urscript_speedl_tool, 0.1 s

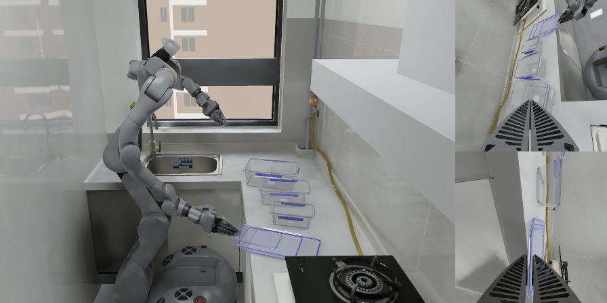R 47 960 1570, 92 26 -30, 25 -97 -9, 10. L -15 648 2218, 63 61 -48, -72 69 -8, 0. Base. Camera 978, 0 34 94, 100 0 0

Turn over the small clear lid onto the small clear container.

speedl(in_tool([0.005, 0.066, -0.013, 0.01, 0.04, 0.05]), a=5) # right
rq_move(255) # right
speedl(in_tool([0.000, 0.000, 0.000, 0.00, 0.00, 0.00]), a=5) # left
rq_move(255) # left
set_base([0.000, 0.000, 0.00])
